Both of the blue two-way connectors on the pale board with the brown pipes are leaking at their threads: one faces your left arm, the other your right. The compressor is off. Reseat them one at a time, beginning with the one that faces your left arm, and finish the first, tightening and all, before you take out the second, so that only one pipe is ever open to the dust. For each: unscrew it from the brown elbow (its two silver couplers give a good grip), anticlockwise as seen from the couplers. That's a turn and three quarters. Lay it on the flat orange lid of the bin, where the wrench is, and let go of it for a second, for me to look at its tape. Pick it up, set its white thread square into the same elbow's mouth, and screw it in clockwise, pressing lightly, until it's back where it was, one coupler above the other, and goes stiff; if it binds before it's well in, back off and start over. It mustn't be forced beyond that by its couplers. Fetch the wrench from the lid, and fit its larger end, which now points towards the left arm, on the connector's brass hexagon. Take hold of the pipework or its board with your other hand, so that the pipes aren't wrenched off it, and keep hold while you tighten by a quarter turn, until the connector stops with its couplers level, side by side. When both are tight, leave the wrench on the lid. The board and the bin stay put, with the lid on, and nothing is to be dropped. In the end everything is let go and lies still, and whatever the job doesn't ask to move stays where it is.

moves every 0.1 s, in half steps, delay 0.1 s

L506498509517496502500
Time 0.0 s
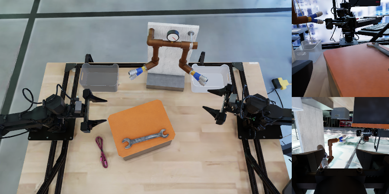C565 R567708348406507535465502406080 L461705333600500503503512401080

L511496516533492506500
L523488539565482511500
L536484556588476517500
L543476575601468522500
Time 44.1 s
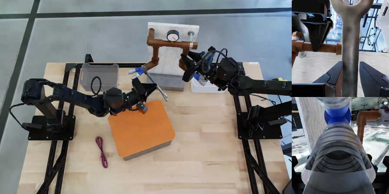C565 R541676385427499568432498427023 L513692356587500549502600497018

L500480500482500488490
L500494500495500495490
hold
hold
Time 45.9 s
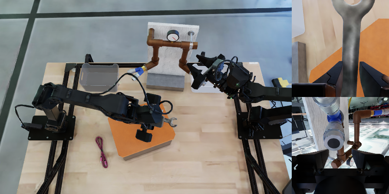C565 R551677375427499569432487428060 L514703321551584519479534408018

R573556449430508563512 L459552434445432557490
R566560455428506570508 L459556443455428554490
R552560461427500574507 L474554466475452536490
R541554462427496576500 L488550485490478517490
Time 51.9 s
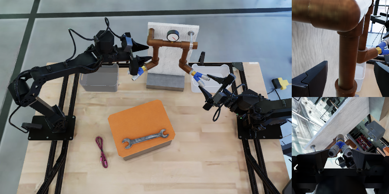C565 R563695363427500568459580456058 L506676385596517523523501403049

R500502500583502423490
R499504498546500456514
R499504498516500483512
R500500500498500501510
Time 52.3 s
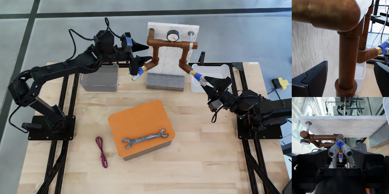C565 R562695362427501568500600500063 L506676385596517523523501403049

hold
hold
hold
R500498500426498572500
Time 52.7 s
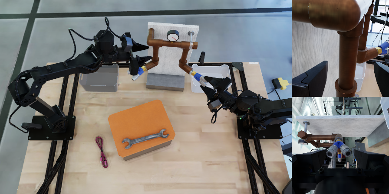C565 R562696362427502568501600498069 L506676385596517523523501403049

R500500500350496641500
R500500500310496676500
R500500500311496674500
R500500500315498673500
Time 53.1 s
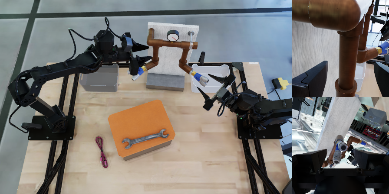C565 R563696363427501568434521428069 L506676385596517523523501403049

R500500500318498670500
R500502500356496633500
R500502500393496600500
R500502500447498550460
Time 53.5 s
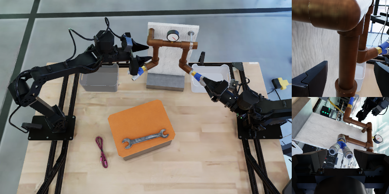C565 R563698364427500568484403483069 L506676385596517523523501403049

R499502498481500515460
R500502500501500498460
R500502500501500498460
R500504500499500498460
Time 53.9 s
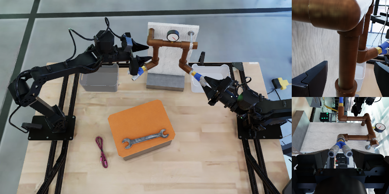C565 R563698363427500568498400498058 L506676385596517523523501403049

R500502500518502483490
R500502500537502467490
R502502499563502441490
R502502499581502424490
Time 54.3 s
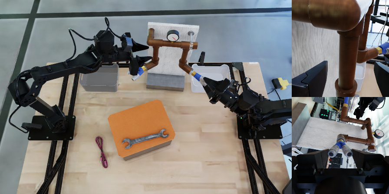C565 R563697363427499569483403481058 L506676385596517523523501403049

R502502499589502416490
R502502499589502416490
R502502499589502416490
R501502498589502416490
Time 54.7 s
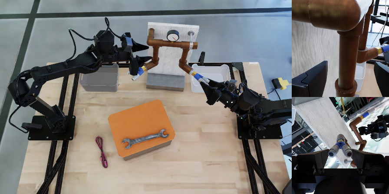C565 R564696364427500568440454435058 L506676385596517523523501403049

R499504498591502415490
R499504498589502416490
R502502499589502416490
R501502498589500416490
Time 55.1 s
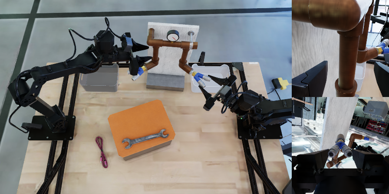C565 R564695363427500569436536432058 L506676385596517523523501403049

R499504498591500415490
R499504498589502416490
R499504498580502422490
R501502498571500433490
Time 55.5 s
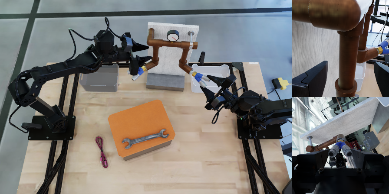C565 R563694362427500569476594475058 L506676385596517523523501403049

R501504498539500462490
R499506498513500486490
R500506500
R500506500
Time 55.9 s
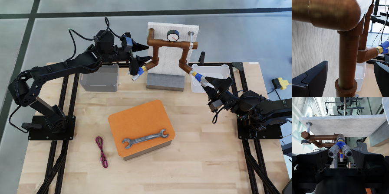C565 R563694361427500569498600499058 L506676385596517523523501403049

R500506500
R500506500
hold
R499502498500500500514
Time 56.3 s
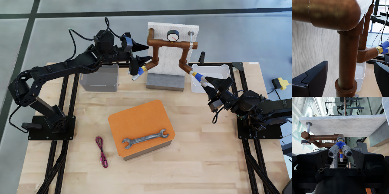C565 R563695361427500569498600498058 L506676385596517523523501403049

R500502500500500500512
R500504500501498498510
hold
hold
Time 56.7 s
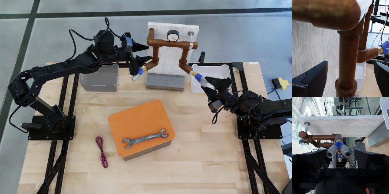C565 R563696361427501568500600498069 L506676385596517523523501403049

hold
R500498500424500571500
R500500500348498641500
R500498500310496678500
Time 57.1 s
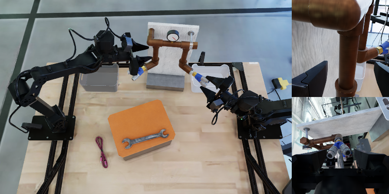C565 R563695362427501568472590468069 L506676385596517523523501403049

R500500500312496676500
R499500498317496672500
R500500500316496670500
R498498501355496635500
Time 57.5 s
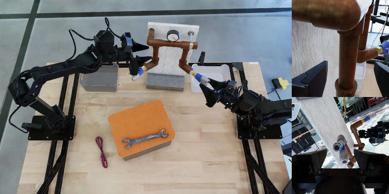C565 R564697363427500569458422455069 L506676385596517523523501403049

R501500502391498602500
R500500500447498550460
R500500500482498517460
R500500500501500498460
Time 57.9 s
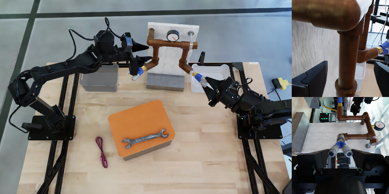C565 R564698363427499568501400500058 L506676385596517523523501403049

R500502500501500498460
R500502500499500498460
R500502500519500480490
R500500500540502464490
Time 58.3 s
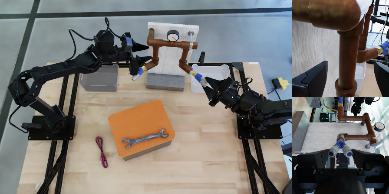C565 R564698363427500568498400497058 L506676385596517523523501403049

R501502498569502435490
R501500498587502418490
R502502499597502409490
R502502499599502407490
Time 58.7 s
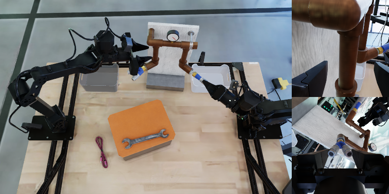C565 R564697363427499568456424452058 L506676385596517523523501403049

R502502499597502407490
R500502500597502409490
R499502498599502409490
R501502498597502409490
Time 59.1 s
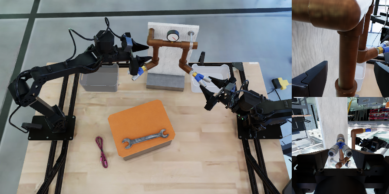C565 R565695363427499568432507427058 L506676385596517523523501403049

R501502498597502407490
R502502499597502407490
R499502498599502407490
R499502498597502409490
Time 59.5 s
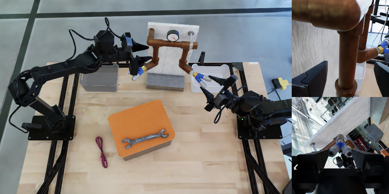C565 R564695362427500569463584461058 L506676385596517523523501403049

R499504498599502407490
R501502498597502407490
R501502498597502407490
R501502498597500409490
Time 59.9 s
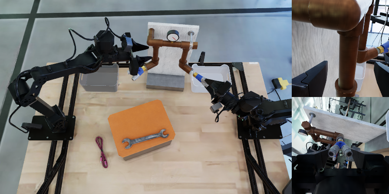C565 R563695360427500568524593526058 L506676385596517523523501403049

R502502499597502409490
R502502499597502409490
R502500501577502427490
R500500500557502445490
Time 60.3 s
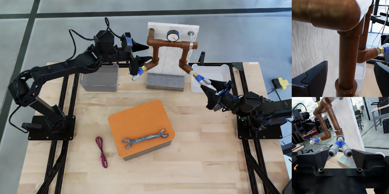C565 R563698360427501568566528570058 L506676385596517523523501403049

R506500492528502474490
R515498486511500493490
R523500479
R527500476
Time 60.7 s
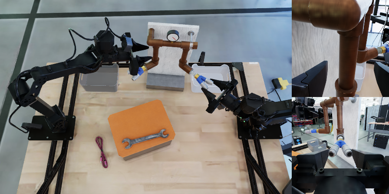C565 R565698358427501568568503573058 L506676385596517523523501403049

R519498486
R507496496
R500496500
hold
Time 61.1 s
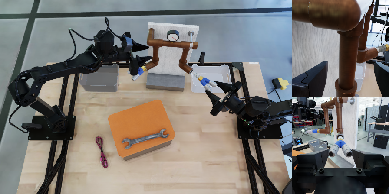C565 R568698356427500569569504573058 L506676385596517523523501403049

hold
hold
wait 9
R497502490488496509490
R495502483478492518490
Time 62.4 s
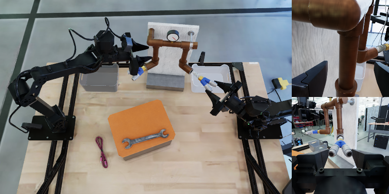C565 R568697355427499568568505573058 L506676385596517523523501403049

R471504477448482539490
R448508475425474554490
R433510475411470560490
R432512477407468554490
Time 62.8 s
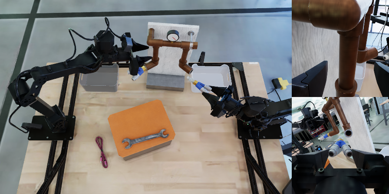C565 R561698350418502558550551570058 L506676385596517523523501403049

R432512477403470547490
R431514475402468543490
R431514475398468538490
R433514475397466532490
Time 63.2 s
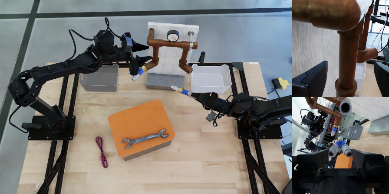C565 R548701346407507537517595525058 L506676385596517523523501403049

R434514472395466525490
R436516472393466519490
R439516475394464513490
R443512474395462510490
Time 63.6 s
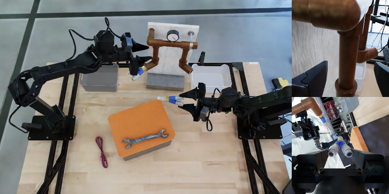C565 R535704342401508510503589454058 L506676385596517523523501403049

R448512475395462502490
R452512476396460497490
R459528480402458490490
R468540480407456486490
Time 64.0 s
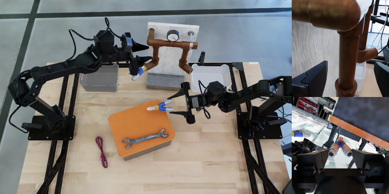C565 R525707338402504480520534408058 L506676385596517523523501403049

R482546488441472489490
R495546495474488495490
R500532500
R500516500
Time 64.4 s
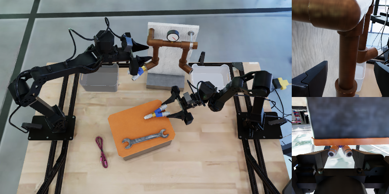C565 R521716337406499465535499406058 L506676385596517523523501403049

R500506500500500500515
R500504500499500498515
R500504500499500498513
hold
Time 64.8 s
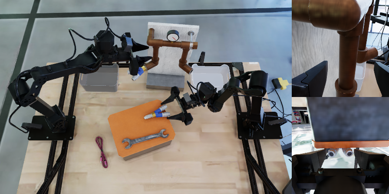C565 R521717337406499465535499406071 L506676385596517523523501403049

hold
hold
hold
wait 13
R500500500500500500460
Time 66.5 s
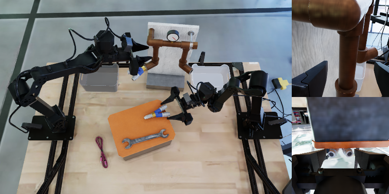C565 R521717337406499465535499406071 L506676385596517523523501403049

R500500500500500500460
R500500500500500500460
R500502500500500500460
R500500500500500500460
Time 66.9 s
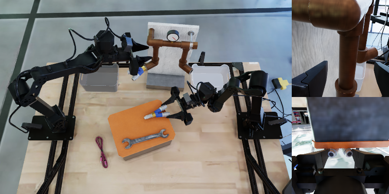C565 R521717337406499465535499406058 L506676385596517523523501403049

R500500500500500500460
R500492500
R500486500
R505460503522512506490
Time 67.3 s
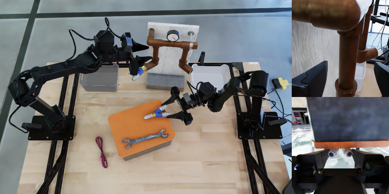C565 R521717337406499465535498407058 L506676385596517523523501403049

R510436508544522511490
R525446514574534513490
R536466517592540510490
R545480519601542506490
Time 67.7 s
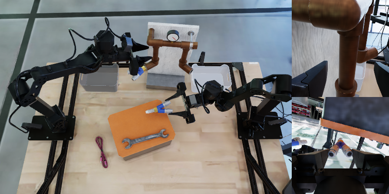C565 R525707338402504480520534408058 L506676385596517523523501403049

R548484524602540501490
R556484524602536495490
R558482523603536490490
R562482522603534484490
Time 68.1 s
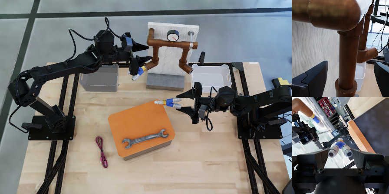C565 R535704341401509509504588452058 L506676385596517523523501403049

R565478524602534480490
R567482525601532474490
R568484523599530469490
R570484522597530461490
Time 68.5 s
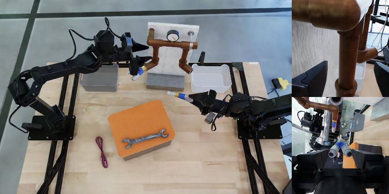C565 R548701344407507536516597521058 L506676385596517523523501403049

R570484522596530457490
R571484524595530451490
R570486522592530448490
R558486530583528446490
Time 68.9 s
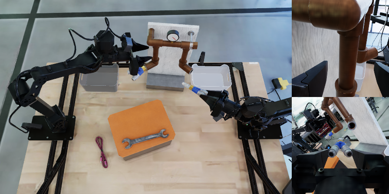C565 R561699348417504556549554569058 L506676385596517523523501403049

R548488539578528443490
R521490532546516465490
R501496520517506487490
R494498510
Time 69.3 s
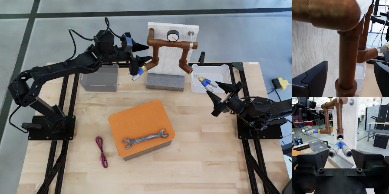C565 R569697355427500568568505573058 L506676385596517523523501403049

R497498503
hold
hold
hold
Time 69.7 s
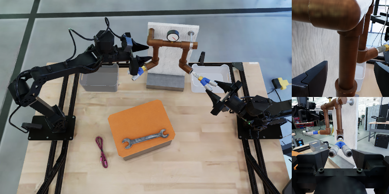C565 R569697356427499568568506573058 L506676385596517523523501403049

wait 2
R498496501
R496498501
R491498506
R486498510
R485498512502498501490
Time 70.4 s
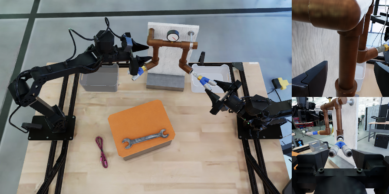C565 R567696357427499568568506573058 L506676385596517523523501403049

R485498512
R487500512
R487500512
R490500509
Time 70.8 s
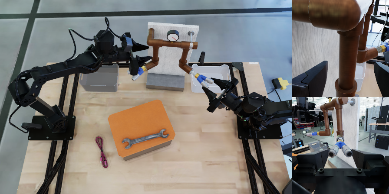C565 R565696359427498568568505573058 L506676385596517523523501403049

R493500506
R496500501491500506490
R498500501485500514490
R498498501472500526490
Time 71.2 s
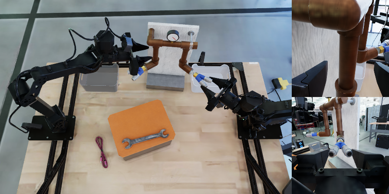C565 R564696360427498568568510573058 L506676385596517523523501403049

R498500501463500533490
R500500500455498541490
R498500501453498546490
R498502501445498550490
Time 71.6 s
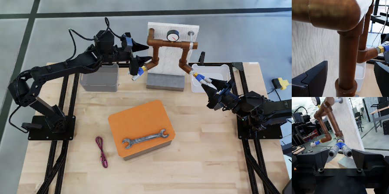C565 R564696360427498569561544566058 L506676385596517523523501403049

R498500501439498556490
R498498499433498564490
R498498499426498570490
R498498501421498574490
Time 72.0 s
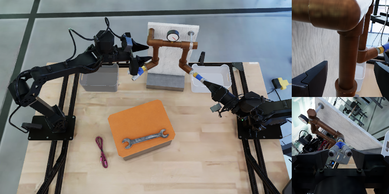C565 R563695360428498569533587537058 L506676385596517523523501403049

R498498501417498577490
R498500501416498579490
R498498501418498578490
R500500500417498577490
